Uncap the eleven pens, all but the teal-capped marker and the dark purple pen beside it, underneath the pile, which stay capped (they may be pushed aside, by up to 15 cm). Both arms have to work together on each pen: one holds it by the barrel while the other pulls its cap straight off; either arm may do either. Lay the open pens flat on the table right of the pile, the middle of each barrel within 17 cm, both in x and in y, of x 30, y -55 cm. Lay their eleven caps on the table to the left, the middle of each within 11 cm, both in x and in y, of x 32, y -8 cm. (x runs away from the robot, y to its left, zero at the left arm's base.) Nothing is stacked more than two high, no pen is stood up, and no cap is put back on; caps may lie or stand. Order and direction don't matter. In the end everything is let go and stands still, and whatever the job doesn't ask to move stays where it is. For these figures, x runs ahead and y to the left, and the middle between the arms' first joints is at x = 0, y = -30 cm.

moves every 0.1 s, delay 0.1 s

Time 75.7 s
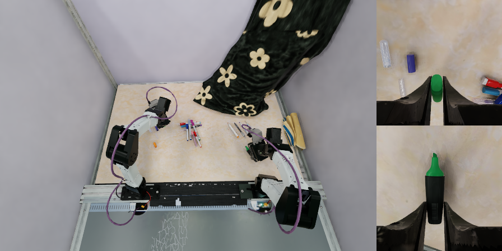C560 R580738335478589539590503543026 L454736384481588544589496545016

R505520503 L492526493496501506490
R504520501 L494524494496501505490
R504518501 L494525493496501505490
R503515498 L493522491495501505490
R502514495497501499490 L493517490495501505490
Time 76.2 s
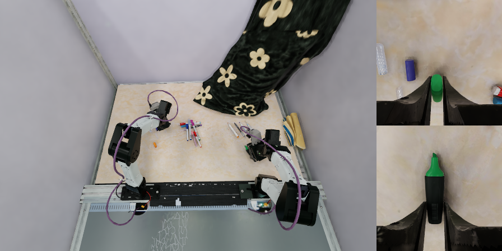C560 R580741337478587543589500545026 L453742385480587545589497545016

R502513492496502499490 L493513490495501505490
R502513491495502499490 L493512489495501504490
R502513489495502499490 L493513489494502505490
R502513489495502499490 L493513488494502505490
R502513489495502499490 L493512488494501505490
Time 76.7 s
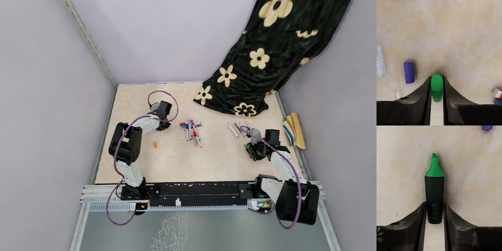C560 R580741338478587544589500545026 L453742386480587546589497545016

R502513489494502499490 L493512488494501504490
R502513489495502499490 L493512488494501504490
R502513489495502499490 L493512488494501504490
R502512489495502499490 L493512488494501504490
R502513489494502499490 L493512488494501504490
R502513489495502499490 L493512489494501504490
R502513489495502499490 L494512489494501504490
R502512489495502499490 L494511489495501504490
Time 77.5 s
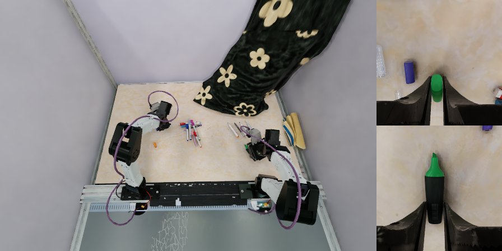C560 R580741338478587544589500545026 L453742385480587546590497544016

R502513489494502499490 L494511489495500504490
R502513489495502499490 L494511489495500504490
R502513489495502499490 L494512489494500503490
R502512489495502499490 L494511489494500503490
R502513489494502499490 L494511489494500503490
R501506494497501499514 L494511489494500503514
R501500500499500500514 L494511489494500503514
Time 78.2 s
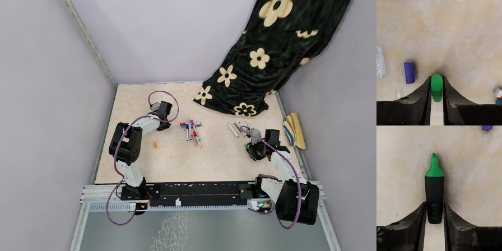C560 R580741338478587544589500545026 L453742385479586546590498544016

R501500500500500500513 L494511489494500503513
L493511488494500503500
R500480500 L493511488494500503500
R499459500 L493512488494500503500
R489442503 L493512488494499503500
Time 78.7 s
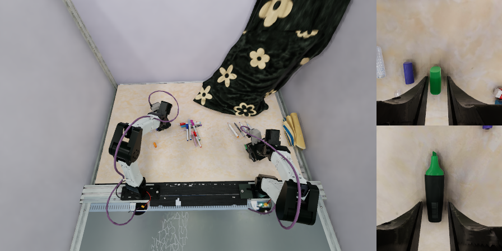C560 R580740338478587544589500545039 L454742386479586547590498543028

R479438505 L493512488494499503500
R454464503496503501500 L493512488494499503500
R438489503492506501500 L493512488494499503500
R430507507492511501500 L493512488494499503500
R432508518495516500500 L493512488494499503500
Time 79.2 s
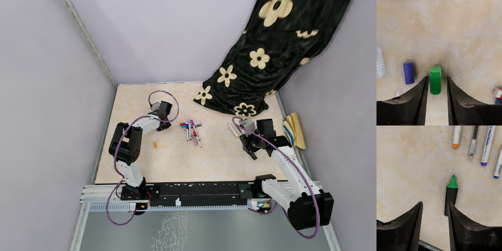C560 R564722341473586544584499554039 L453742386479586547590498543028

R433503531501519501500 L493511488494499503500
R429498538506519502500 L493512488494499503500
R424494541510518504500 L493512488494499503500
R422495540509517504500 L493512488494499503500
R424499537508516504500 L493512488494499503500
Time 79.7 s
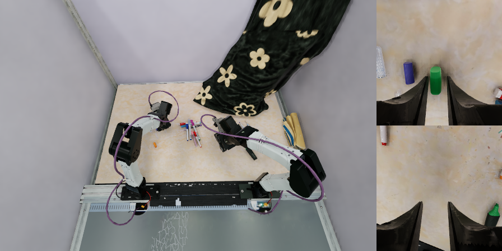C560 R535726345477590538587502549039 L453742386479586547590498543028

R426502536508515504500 L493512488494499503500
R438511530507513503500 L494511488494500502500
R449519525507512502500 L494511488494500502500
R469520518506510502500 L494512488494499503500
R482517515506509502500 L494512488494500503500
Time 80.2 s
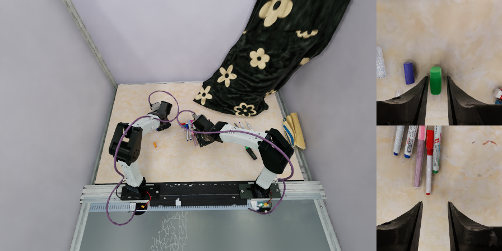C560 R510732354479589541591502541039 L453742386479586547590498543028

R490506513507507502500 L494511488494500502500
R493501511507506502500 L494511488494499502500
R496501508505505500500 L494512488494500502500
R498502506504504499500 L494512488494500502500
R499502505504504499500 L494512488494500502500
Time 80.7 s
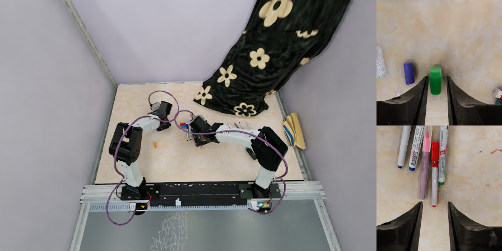C560 R507735356478587544592504538039 L453742386479586547590498543028

R499502505504504499500 L494512488494500502500
R499502505504504499500 L495511488494500502500
R499502505504504499500 L494511488494500502500
R499502505504504499500 L494512488494500502500
R500502504503503499500 L494512488494500502500
R500503502502502499500 L495512488494500502500
R501502501 L495512488494500502500
